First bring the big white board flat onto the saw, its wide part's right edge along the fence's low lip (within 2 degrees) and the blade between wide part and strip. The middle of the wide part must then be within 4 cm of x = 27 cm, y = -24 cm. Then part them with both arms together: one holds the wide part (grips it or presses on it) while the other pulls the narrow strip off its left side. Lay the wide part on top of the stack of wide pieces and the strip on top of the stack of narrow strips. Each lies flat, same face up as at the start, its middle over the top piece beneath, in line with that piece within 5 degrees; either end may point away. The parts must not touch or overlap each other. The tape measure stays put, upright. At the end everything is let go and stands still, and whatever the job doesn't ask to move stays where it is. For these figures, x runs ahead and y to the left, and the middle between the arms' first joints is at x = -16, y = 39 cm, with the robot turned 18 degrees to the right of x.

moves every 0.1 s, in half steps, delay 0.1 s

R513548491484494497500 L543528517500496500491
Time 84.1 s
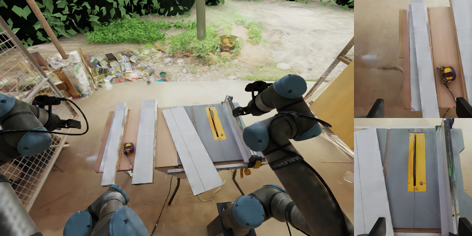C549 R581639370497589546600500507087 L373639358497589546600501504088

R525594482468488494500 L586558533500494500491
R539636467454482497494 L621580545498492500482
R539638459452482500494 L619578543498492500490
R540640443449482508491 L619578545498490498482
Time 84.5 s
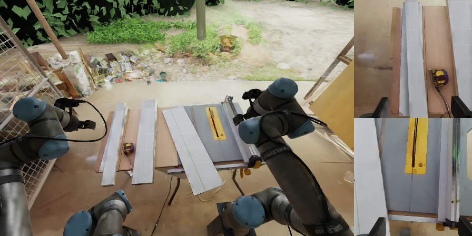C549 R587659366495597524599501516082 L391650364495589545600501509069

R539636435449484514500 L619578543498492498491
R534630420450486524494 L619580545498492500483
R531626414450488530500 L619580545498492500491
R521614405455490539493 L619580545498490500482
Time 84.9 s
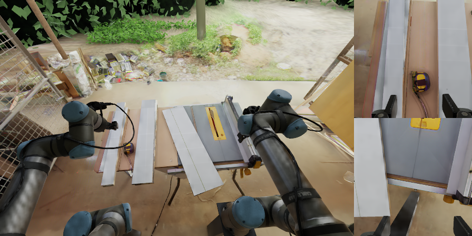C549 R593680354484599495596517522077 L410663372494590544599500513056

R515604403458494545500 L619578543498490500490
R501588402466500554492 L619578543498492500482
R495578403470506558500 L619578545500492500491
R487562411477512562492 L619578545500492498483
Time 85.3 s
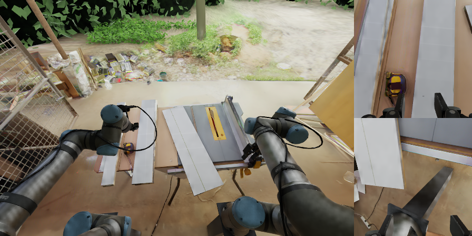C549 R595699336457585470585549517070 L431677380491590542598501519037

R482552416481516563500 L619578545500490500491
R475538430491524564493 L619576545498490500483
R472530440495530564500 L619576545498492500490
R473520454503536560493 L615576543498492498483
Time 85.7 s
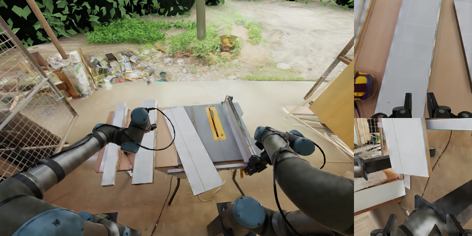C549 R591708322424558470560580502062 L453692388489590541597500525019

R477514462506540557500 L611578543500492500492
R480508474510544551493 L595578537500494500489
R483506483510548547500 L584580532500496500500
R490504493513548541493 L562580525500498500495
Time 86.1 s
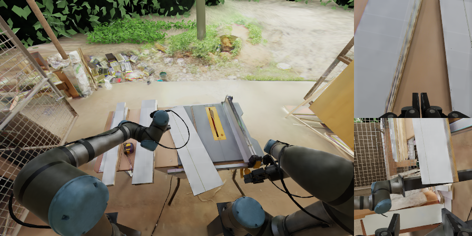C549 R587710315403524498524597495054 L473708396487591540596500529002

R494504496513550537500 L551580520
R500502502514548529494 L537580515
R504504502512548525500 L535580513
R506502502507530515500 L521550508
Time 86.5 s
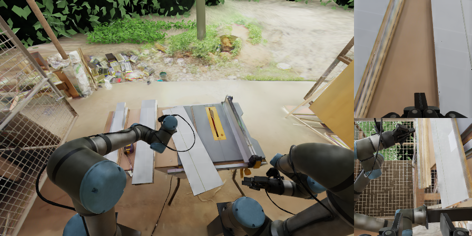C549 R586711315404505526505600498049 L481721398487591540595500530001

R502502500501514508500 L510522505
hold
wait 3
R500514500 L502524500
R498526500 L502550500
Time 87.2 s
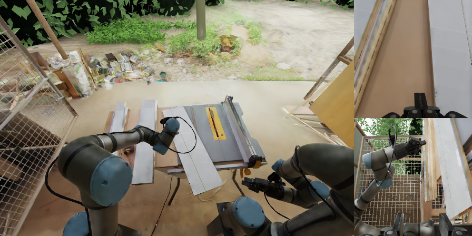C549 R586711315406500535500600500047 L483726399487591540595500530001

R496542500 L500570498
R494548500 L500570498
R494556500 L512546501
R494560500 L526520506
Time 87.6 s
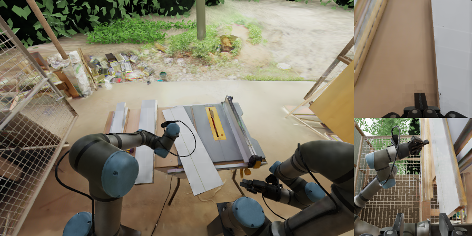C549 R586719315406500535499600499047 L483736399487591540595500530001

R494562500 L547500510
R494562500 L559500511498504500500
R496558500 L571502509500508500500
R496554500 L576502506500510500500
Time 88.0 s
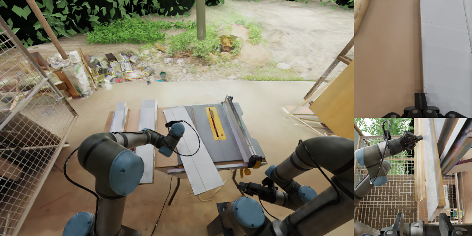C549 R585730315406500535499600499047 L491737402487591540596500529000

R496546500 L574502504500510500500
R496540500 L568502503498508500500
R498524502 L554504502498506500500
R500510502 L542504499500504500500
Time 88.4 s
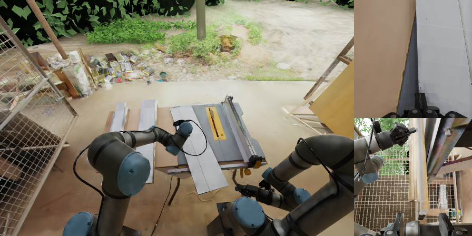C549 R584738315406500535499600499047 L504737403490591541597500523001

L512488495
L492474493
L475458492
L472452494
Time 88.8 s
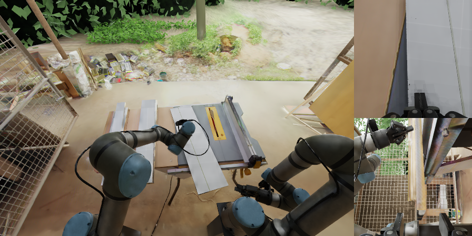C549 R584739315406500535499600499047 L506735402490591541598500522001

L480468494
L492486497
hold
hold
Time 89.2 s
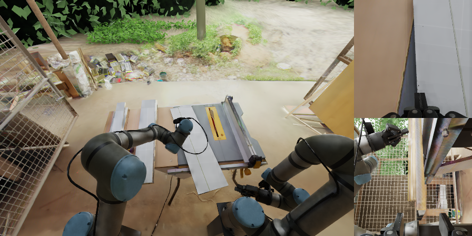C549 R584739315406500535499600499047 L503730402490591541598500522001

R477500506 L480452525482514473500
R455500515500502498500 L460404551466526445500
R434500521 L442368572455534426500
R434500523500504500500 L449370568457532429500
R436500521 L466416546475520456500
